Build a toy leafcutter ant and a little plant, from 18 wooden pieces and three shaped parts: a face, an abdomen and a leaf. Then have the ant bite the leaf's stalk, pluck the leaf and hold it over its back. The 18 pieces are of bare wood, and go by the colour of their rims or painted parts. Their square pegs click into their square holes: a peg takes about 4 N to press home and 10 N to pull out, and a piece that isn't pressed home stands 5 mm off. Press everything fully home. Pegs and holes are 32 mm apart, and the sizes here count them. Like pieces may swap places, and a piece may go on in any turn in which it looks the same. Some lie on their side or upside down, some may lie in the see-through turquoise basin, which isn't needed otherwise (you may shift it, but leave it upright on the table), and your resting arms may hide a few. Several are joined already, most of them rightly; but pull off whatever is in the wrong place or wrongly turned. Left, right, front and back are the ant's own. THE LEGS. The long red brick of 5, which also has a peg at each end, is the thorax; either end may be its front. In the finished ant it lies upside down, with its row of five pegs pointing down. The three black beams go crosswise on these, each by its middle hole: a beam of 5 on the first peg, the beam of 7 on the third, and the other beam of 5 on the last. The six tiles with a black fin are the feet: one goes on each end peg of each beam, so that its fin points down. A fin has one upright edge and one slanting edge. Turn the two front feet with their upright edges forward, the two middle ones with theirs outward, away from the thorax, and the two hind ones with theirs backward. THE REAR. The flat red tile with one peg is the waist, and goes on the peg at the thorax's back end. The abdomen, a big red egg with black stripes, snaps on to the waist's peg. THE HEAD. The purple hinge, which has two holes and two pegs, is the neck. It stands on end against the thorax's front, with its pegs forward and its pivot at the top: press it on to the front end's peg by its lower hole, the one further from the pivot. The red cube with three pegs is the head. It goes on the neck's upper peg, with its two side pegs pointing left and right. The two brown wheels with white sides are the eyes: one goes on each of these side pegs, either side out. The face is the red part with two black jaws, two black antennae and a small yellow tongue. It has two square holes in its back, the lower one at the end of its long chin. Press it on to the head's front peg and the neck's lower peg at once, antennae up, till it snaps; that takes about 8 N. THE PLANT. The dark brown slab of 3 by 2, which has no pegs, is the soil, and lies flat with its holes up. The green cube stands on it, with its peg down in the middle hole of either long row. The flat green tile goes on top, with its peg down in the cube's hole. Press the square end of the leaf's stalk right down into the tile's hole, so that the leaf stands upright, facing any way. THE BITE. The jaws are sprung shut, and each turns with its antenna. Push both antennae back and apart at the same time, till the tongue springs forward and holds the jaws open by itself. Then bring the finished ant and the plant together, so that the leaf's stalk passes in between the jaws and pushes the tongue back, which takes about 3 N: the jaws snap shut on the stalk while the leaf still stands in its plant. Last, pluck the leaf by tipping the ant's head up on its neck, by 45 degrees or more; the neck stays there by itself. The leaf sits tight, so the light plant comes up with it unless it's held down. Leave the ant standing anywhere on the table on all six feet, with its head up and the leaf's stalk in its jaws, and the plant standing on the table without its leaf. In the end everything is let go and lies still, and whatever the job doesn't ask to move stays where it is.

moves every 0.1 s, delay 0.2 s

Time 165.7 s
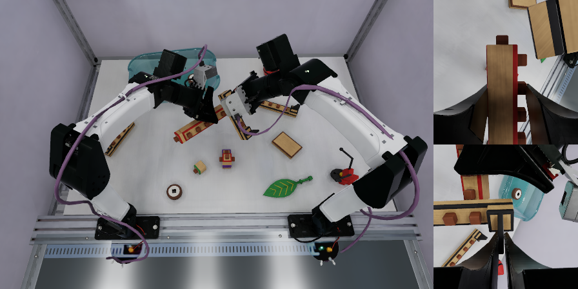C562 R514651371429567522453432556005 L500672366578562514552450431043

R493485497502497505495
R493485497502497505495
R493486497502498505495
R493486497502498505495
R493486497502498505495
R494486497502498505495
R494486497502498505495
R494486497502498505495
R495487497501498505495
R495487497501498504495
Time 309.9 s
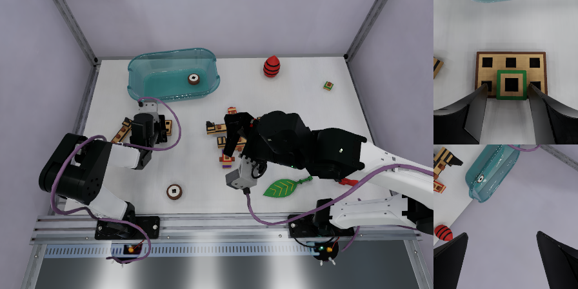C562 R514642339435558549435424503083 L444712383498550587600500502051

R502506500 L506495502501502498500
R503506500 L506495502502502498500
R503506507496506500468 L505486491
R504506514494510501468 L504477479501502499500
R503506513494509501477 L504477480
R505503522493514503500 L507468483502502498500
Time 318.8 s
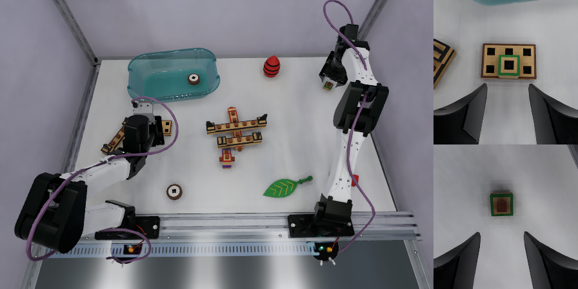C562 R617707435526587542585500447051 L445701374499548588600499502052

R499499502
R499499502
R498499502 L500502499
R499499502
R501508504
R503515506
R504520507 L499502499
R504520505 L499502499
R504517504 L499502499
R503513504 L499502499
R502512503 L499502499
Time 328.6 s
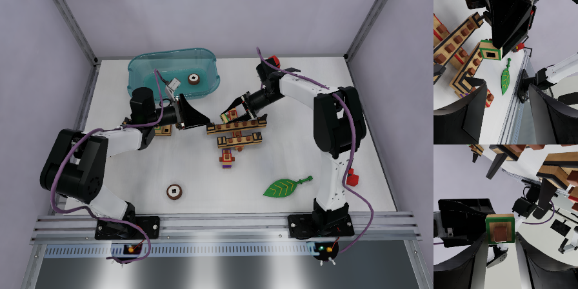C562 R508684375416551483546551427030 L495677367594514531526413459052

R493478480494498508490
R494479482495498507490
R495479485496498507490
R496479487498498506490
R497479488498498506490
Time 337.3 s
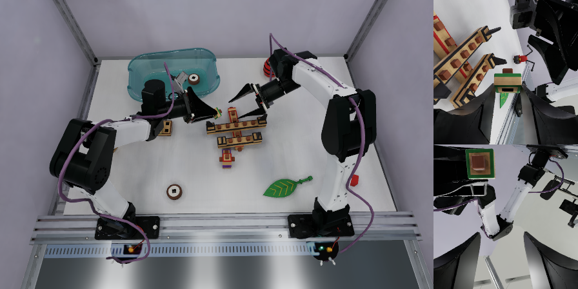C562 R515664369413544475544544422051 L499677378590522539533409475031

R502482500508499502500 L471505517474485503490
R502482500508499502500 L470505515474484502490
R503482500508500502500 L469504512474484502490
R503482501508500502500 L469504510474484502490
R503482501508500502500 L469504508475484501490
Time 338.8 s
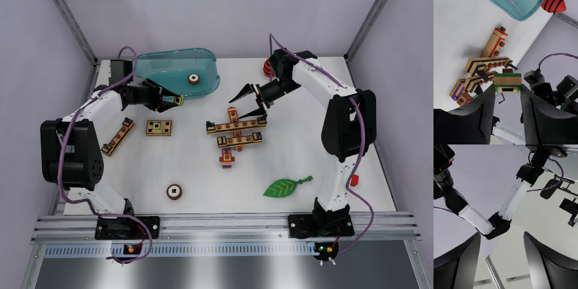C562 R515664369413544475544544422051 L465682391559565547527428564031

R503482500508500502500 L468516488473482499490
R502482500508500502500 L469514487474482499490
R502482499508500502500 L469513486474482499490
R502482500508500502500 L470515481473482498490
R503482500507500502500 L471517478472482498490
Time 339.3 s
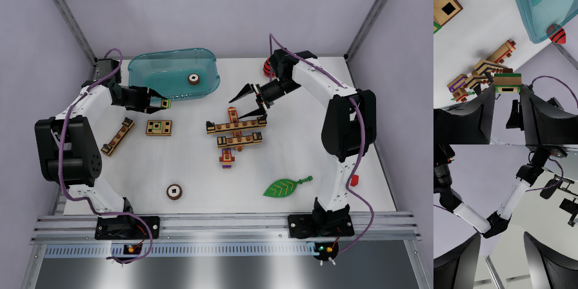C562 R515664369413544475544544422051 L454685389551575542514445582031

R503482500507500502500 L480514481478487498490
R503482500508500502500 L487518484483490498490
R502482499508499502500 L493520487487494498490
R502482499508500502500 L494522489490495498490
R502482499507500502500 L494525488490495498490
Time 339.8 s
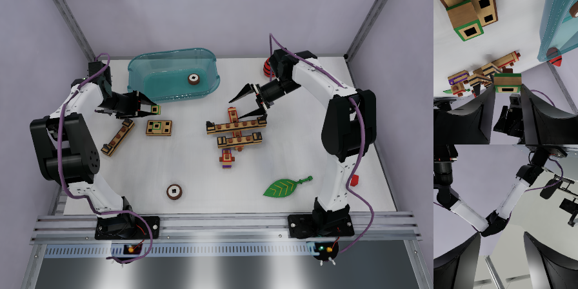C562 R515664369413544475544544422051 L447689386547582533502461592031

R503482500507500502500 L495524487491495498490
R503483500508500502500 L496524487491496498490
R502482500508500502500 L496523488492496498490
R502482499507499502500 L496522489492496498490
R502482500507500502500 L496522488492496498490
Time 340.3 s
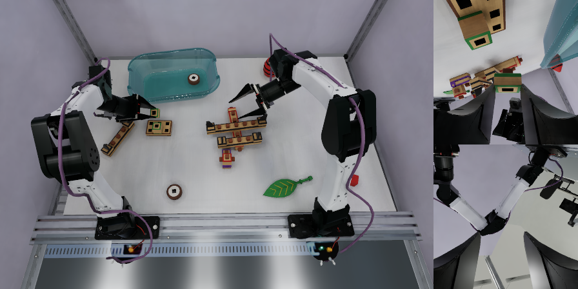C562 R515664369413544475544544422051 L446693385546583531500465594031

R503482500508500502500 L497520488493496498490
R502482500508500502500 L498518488493497498490
R502482500508500502500 L498515488493497498490
R502482500508500502500 L499513489494497498490
R503482500507500502500 L499512490494497498490
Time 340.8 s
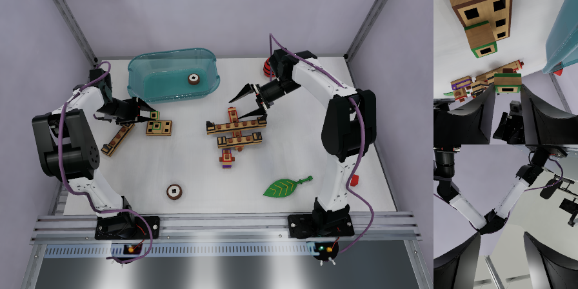C562 R515664369413544475544544422051 L445695384546583530499466594031

R503482500507500502500 L499513489494497498490
R503482500507500502500 L499512489493497498490
R502482499507500502500 L499512489493497498490
R502482499508499502500 L499512488493497498490
R502483499507499502500 L499512488493497498490
R502484500507499501500 L499512489493497498490
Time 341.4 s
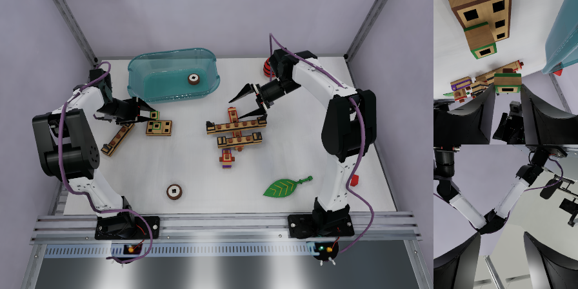C562 R515664369413544476544545422051 L445696385546583531499466594031

R502486500506500501500 L499512488493497498490
R502487500506500501500 L499512488493497498490
R502488500506500501500 L499512488493497498490
R502488499506500501500 L499512488493497498490
R502488499505500501500 L499512488493497498490
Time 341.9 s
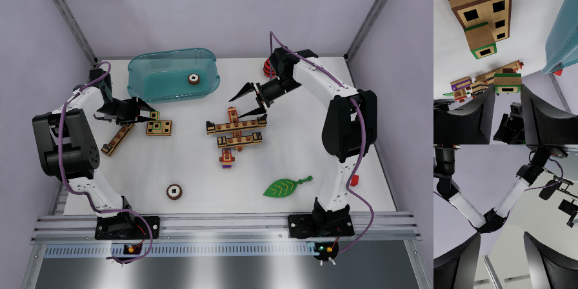C562 R515663369413544476544546423051 L445696385546583531499466594031

R502488499505500501500 L499511490494497498490
R502488499505500501500 L500508493495498499490
R502488499505500501500 L501504496
R502488499505500501500 L501501497
R502489499505500501500 L501501497
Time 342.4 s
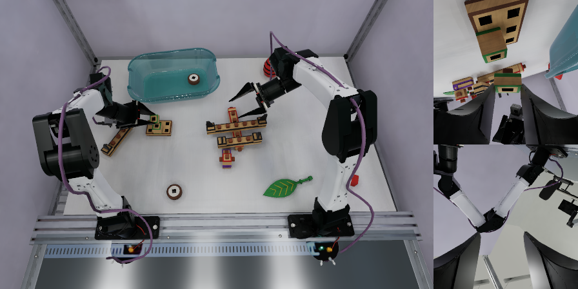C562 R515663369413544476544546423051 L444698382546584528496470595031

R501492500504500501500 L501501497
R501496501 L501501497
R501499502 L501501497
R501500503 L501500497
R501500503 L501500497
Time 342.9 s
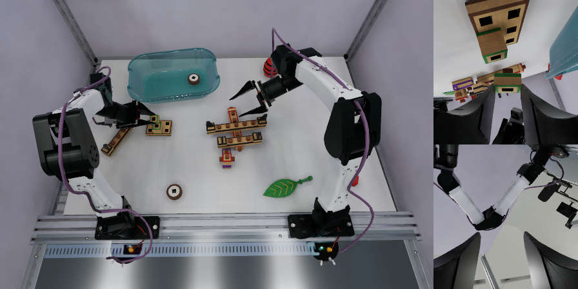C562 R516660368413544477544549424051 L444698382546584528496471595031

R501500503 L500504497498501499490
R501500502 L500507497497501499490
R501500502 L499509497496501499490
R501501502 L499508497497501499490
R501501502 L499506498498502499490
R501501502 L499505498498502500490
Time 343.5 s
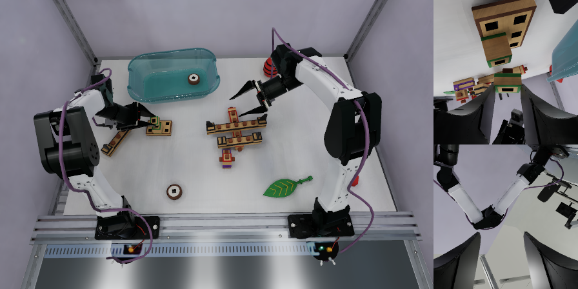C562 R516660368413544477544549425051 L444701382547585524496475597031

R501501502 L499504498498503500490
R501501502 L500503499499503500490
R501501502
R500500502 L499499501501503500490
L499499500501503500490
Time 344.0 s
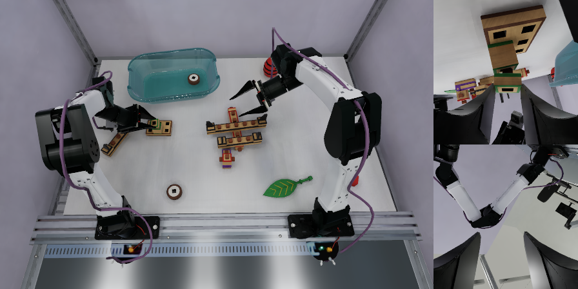C562 R516660368413544478544550425051 L444703381548585522495477597031

L499499500501503500490
R500502501 L499499500501503501490
R500502500 L499499501501503501490
R500502500
R500502500 L499499501501503501490
R500502500 L499499501501503501490
R500502500 L499499501501503501490
R500502500
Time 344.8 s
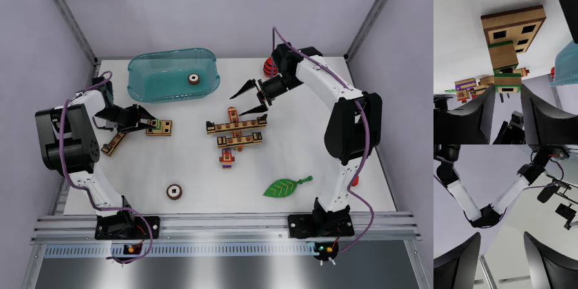C562 R516659369413544478544550425051 L444703381548585522496477597031

R500502500
R500502500
R500502500
R500502500
R500502500
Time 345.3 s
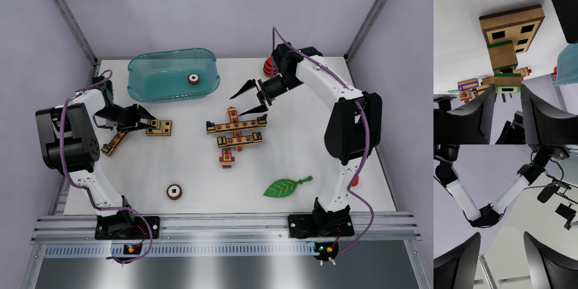C562 R516659369413544478544550425051 L444703381548585521498477597031

hold
R500502500
R500502500
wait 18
L500499499
L499499498499499499490
L498499498
L498499497
L498500496498499499490
L498500496
L498500495497499499490
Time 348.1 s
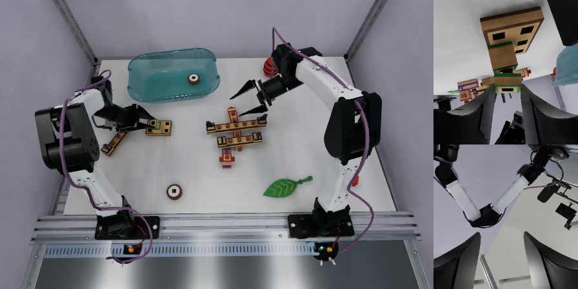C562 R516660369413544478544550425051 L443703381548585522497477597031

L498500495497499499490
L499501495497499499490
L499501495
L499502496
L499502496
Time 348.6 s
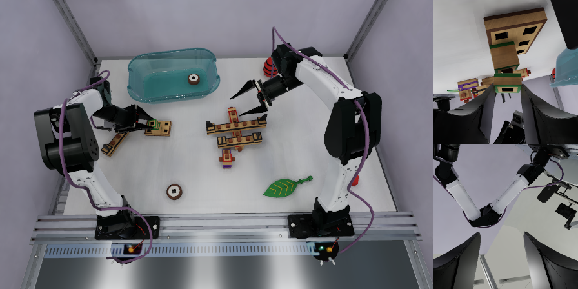C562 R516660369413544478544550425051 L442703380548585521496478598031

L500502496
L500502496
L501502496
L501502496
L501502496
L501502496
L501502496
L501502496
L501502496
L501502497
L501502497
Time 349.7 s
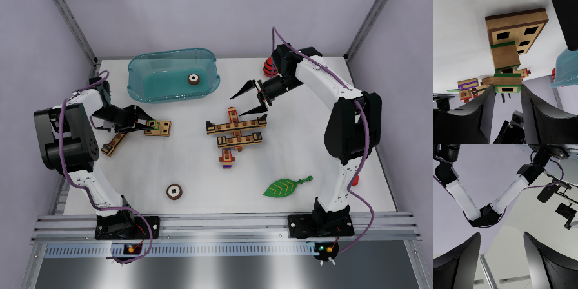C562 R516660369413544478544550425051 L442703380548585521496479598031

L501502497
L501502497
L501502497
L501502497
L501502498
L501502498
L500502498
L501502498
L501502498
L501502498
L501502498
L501502498
L501502498
L501502498
L500502499498502502490
L498502500497505505490
L498502501494505509490
L498503501491505513490
L498504502490503516490
L498505502489503518490
L497507502488501519490
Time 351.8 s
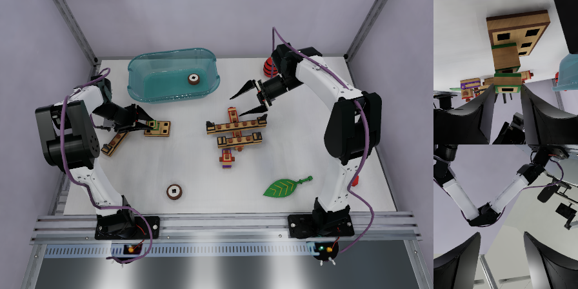C562 R516660369413544478544550425051 L442704380544589513500486599031

L497509502487500519490
L497511501487500518490
L496513501488500517490
L494517499491500515490
L492518498493500513490
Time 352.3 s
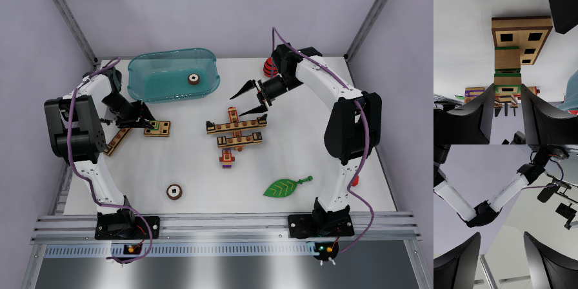C562 R516660369413544478544550425051 L443704381530595499502500600031

L490518497495500511490
L489519497495500511490
L488521496495500512490
L487524495495500512490
L485526494494500513490
L484527493494501513490
L485527493494501513490
L485527493494500513490
L485527492494500513490
L485527492494500513490
L485527492493500513490
L485527492493500513490
L485527492493501513490
L485527492494500513490
L485527492494500513490
L485527492494500513490
L485527492493500513490
L492514496497500506490
L500500500500500500490
L500500500500500500522
L501501500500501501522
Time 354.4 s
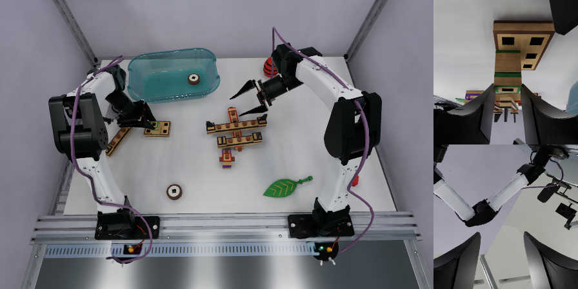C562 R516660369413544478544550425051 L443705381528596497503502600031

L500502501500501501519
hold
hold
hold
hold
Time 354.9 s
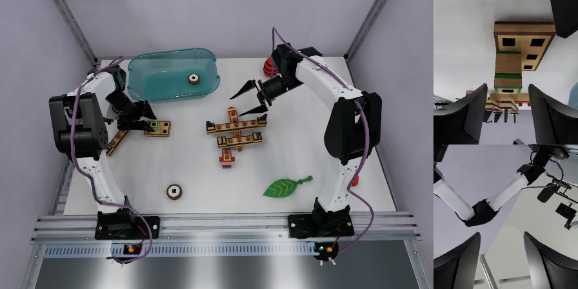C562 R516660369413544478544550425051 L443706381528596496503503600051

hold
hold
hold
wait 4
L500499502
L500499502
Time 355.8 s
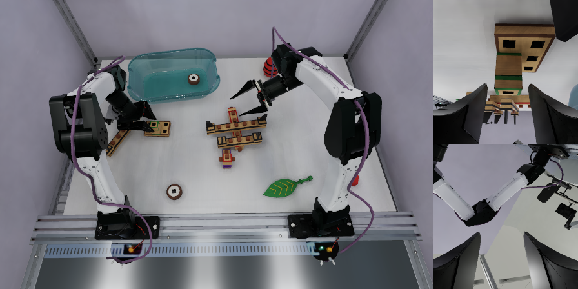C562 R516660369413544478544550425051 L443706381527596496503503600051

L500499502
L500499502
L500498502
L500498502
L500498502
L500498502
L500498502
L500498502
L500498501
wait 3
L496477502503500500500
L492455504505500501500
L489448502506503505500
L486449497506505510500
L484469489505508515492
